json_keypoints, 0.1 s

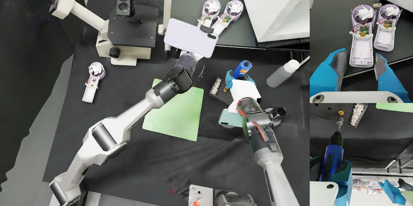R 437 -285 155, 74 -3 -67, 2 100 -2, 31. L 584 -146 175, 84 -30 -45, -32 -95 2, 43. Camera 58 -14 881, 33 2 -94, 7 -100 0
{"right": {"points": [348.2, -281.8, 235.3, 436.4, -311.1, 155.3, 437.7, -259.9, 154.3]}, "left": {"points": [483.2, -110.2, 228.8, 574.3, -175.5, 175.8, 594.6, -116.2, 174.6]}}

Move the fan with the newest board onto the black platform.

{"right": {"points": [348.2, -281.8, 235.3, 436.8, -295.5, 155.0, 437.3, -275.5, 154.6]}, "left": {"points": [485.7, -111.0, 233.0, 585.3, -155.5, 182.1, 591.7, -136.5, 181.9]}}
